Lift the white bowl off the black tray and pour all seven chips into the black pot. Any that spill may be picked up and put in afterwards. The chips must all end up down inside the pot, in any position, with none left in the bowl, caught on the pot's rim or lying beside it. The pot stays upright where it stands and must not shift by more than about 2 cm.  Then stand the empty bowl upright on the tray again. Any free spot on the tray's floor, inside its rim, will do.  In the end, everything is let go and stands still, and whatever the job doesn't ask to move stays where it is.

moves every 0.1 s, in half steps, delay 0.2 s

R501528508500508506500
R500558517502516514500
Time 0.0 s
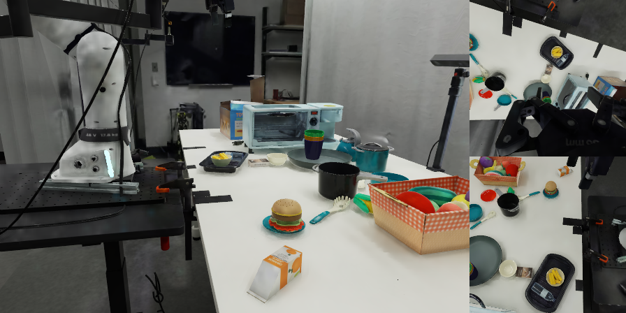C515 R489465508511596526455482587087e368417455

R502582527503524518500
R505594535504528522500
R508596536504532522500
R508590531504532520500
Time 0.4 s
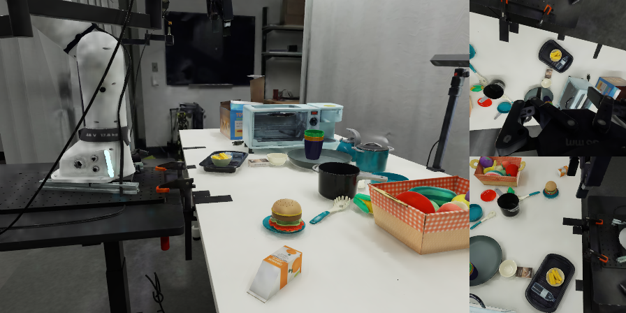C515 R488473510506597525461479590087e370416456

R508588531504534520500
R507588529504534522500
R507582527504532520500
R507584527504532522500
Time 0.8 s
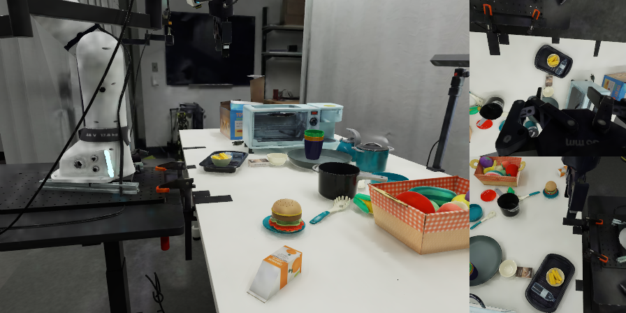C515 R489487515498596527477474594087e375412459

R507586529503534523500
R507576527504532520500
R507580527503534523500
R507584527503536525500
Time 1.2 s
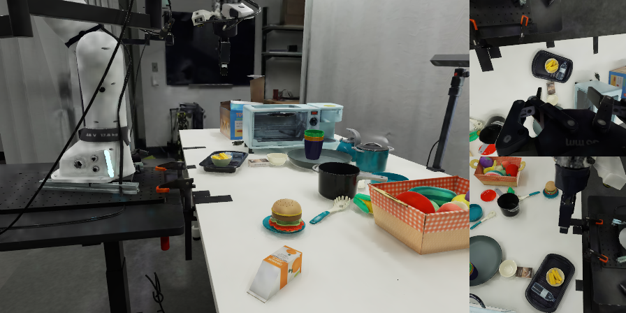C515 R489500518491595529494470595087e383409462

R507572523502532521500
R508578525503534523500
R509580527503536525500
R507566523502530521500
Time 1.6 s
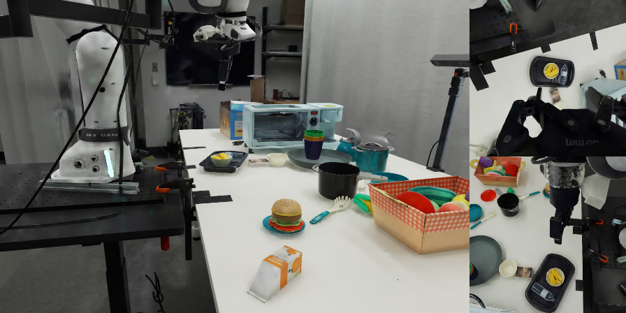C515 R488512522484593533511469594087e392407465

R507572523503532523500
R508578525503536525500
R507562523502530521500
R506570521501532523500
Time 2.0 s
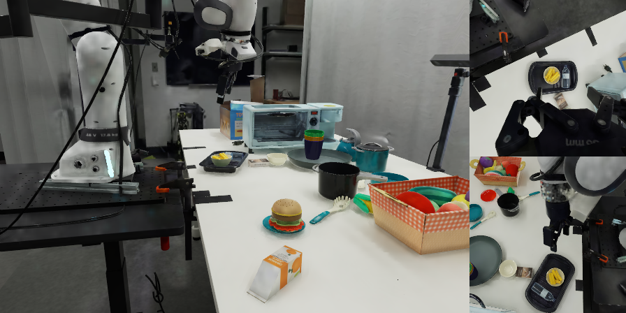C515 R488523524479590537529470591087e402405469

R508574525502538527500
R509580529504542531500
R511586528505544533500
R513586527503544533500
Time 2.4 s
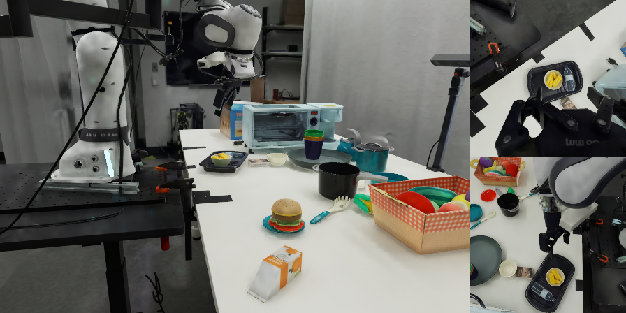C515 R488534527474587542546473585087e412405473

R516584524503546533500
R520580522503546535500
R519578520503546535500
R520574518503546535500
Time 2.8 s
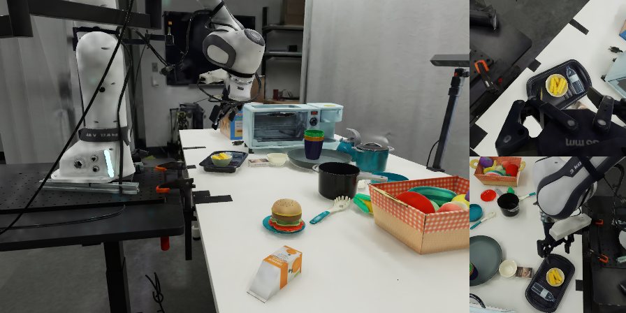C515 R487546530469581550566480572087e426407477

R519568516503542533500
R519550514502532525500
R518540512501524519500
R516530513502520514500
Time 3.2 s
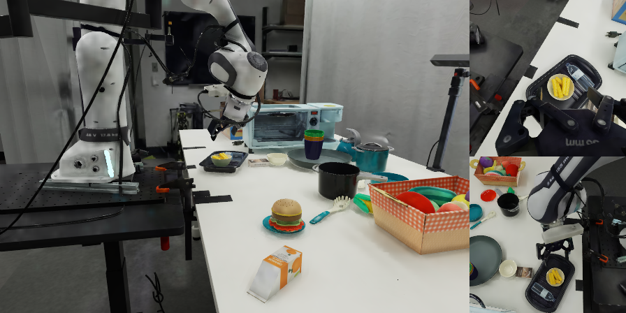C515 R487558532468575558582491557087e438412481

R516524513502516510500
R513520510501514508500
R513518510503512507500
R514518507502510506500
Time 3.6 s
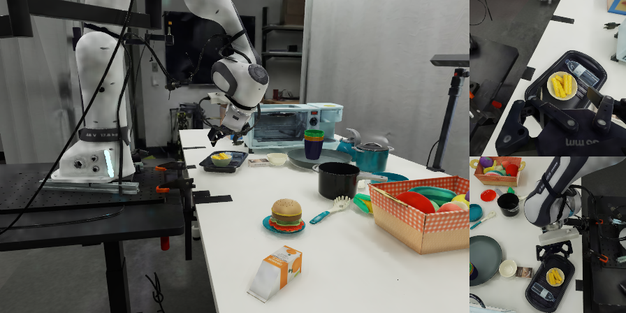C515 R487563533467572561586497551087e445415483

R514518507502510506500
R512518508502510506500
R511514506501508504500
R511508506501506502500
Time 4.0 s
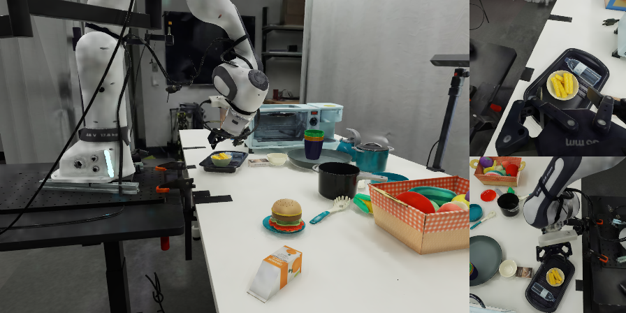C515 R487566534467571562588499547087e448417484

R513502506
R513498506
R513498506
R510498504
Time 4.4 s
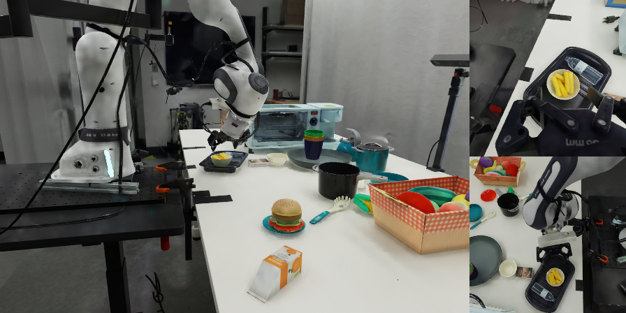C515 R487568534467571562589500546087e450418484

R510500503
R505500502
hold
hold
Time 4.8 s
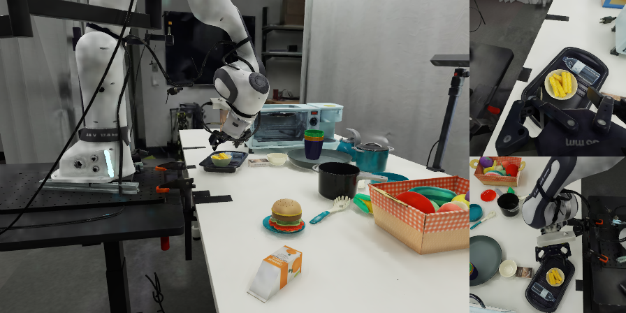C515 R488567534468571563589500545087e450418484

hold
hold
hold
hold
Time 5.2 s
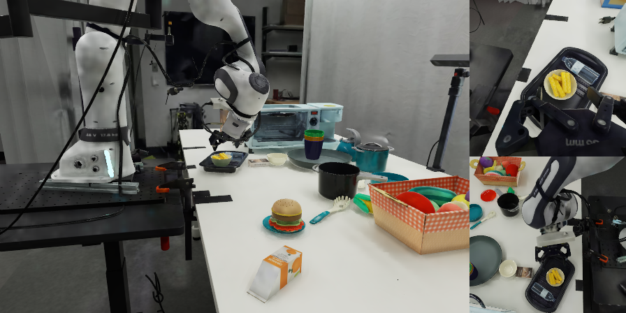C515 R489567534468571563589500545087e450418484

hold
R501524502
R500548504
R496564510
R493570514
R494554511
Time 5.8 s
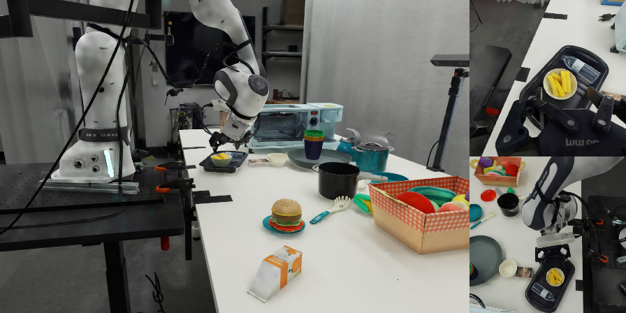C515 R489570535469571563590501543087e452419485

R494538513
R497526514
R497516519503496497500
R494510522503496497500
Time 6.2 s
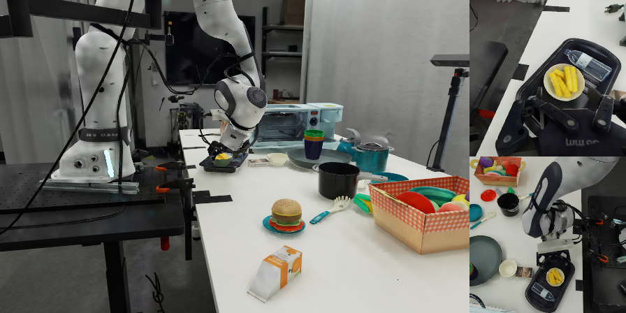C515 R487578537468571563590502543087e458424488

R492508523502496495500
R489506522500496496500
R490504517500496496500
R489502515500496496500
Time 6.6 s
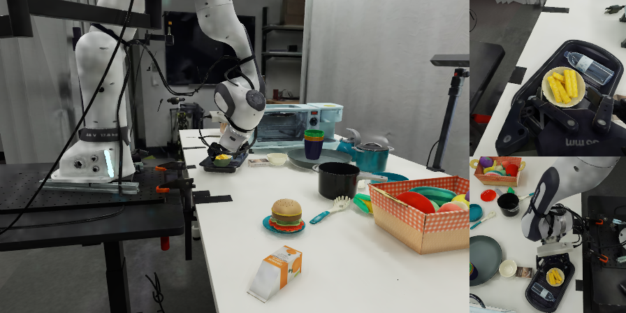C515 R486579540468570564590502543087e459425489

R489502515
R488502513
R490502508500496496500
R491502504499496496500
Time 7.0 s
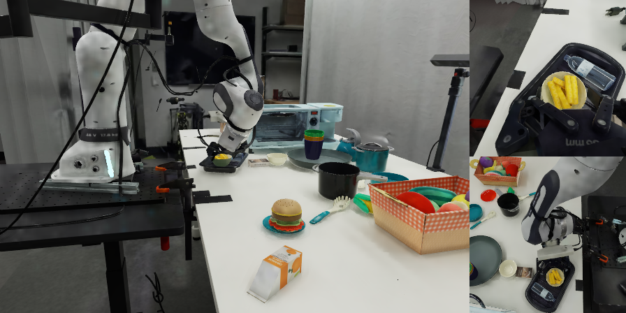C515 R485579543468570564590501543087e459425490

R493502499
R493502499
R495502498
R495502498
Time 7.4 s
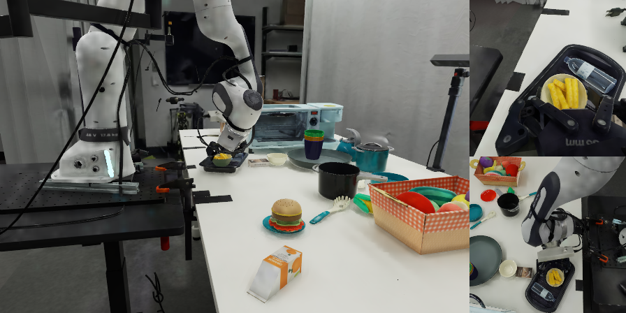C515 R485579544469570564590501543087e458425490

R495500498
R494500496
R496500495
R497498493
R500498494
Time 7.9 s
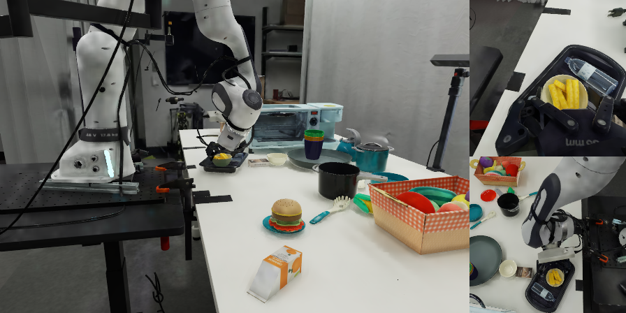C515 R484580544468571563590500544087e458425491

R499496496
R500496500
R499496503
R499496503
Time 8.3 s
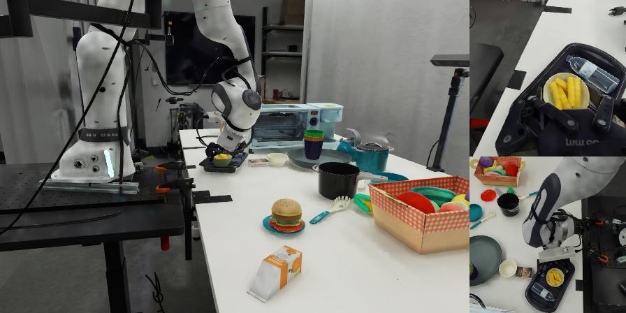C515 R484580543469571563590500544087e458425491

R499496503
R500496500
R500496500
R500496500
R500496500
R500496500
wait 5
R500500500501500502460
R500498500503500501460
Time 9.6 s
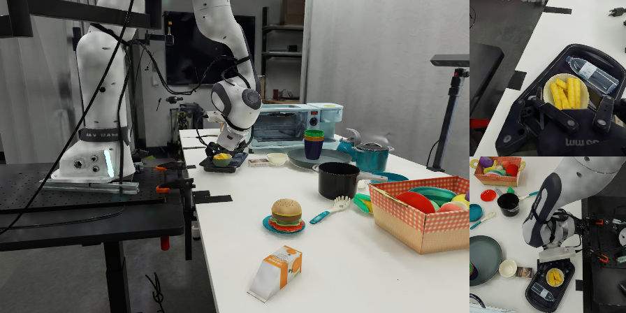C515 R484579544469571563590500544087e458425491

R500498500501500502460
R500500500500500500460
R508468493500500500460
R516438485500500500460
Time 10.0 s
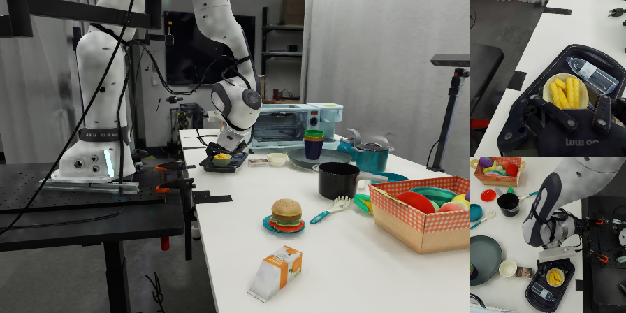C515 R484579544469571563590500544081e457425491

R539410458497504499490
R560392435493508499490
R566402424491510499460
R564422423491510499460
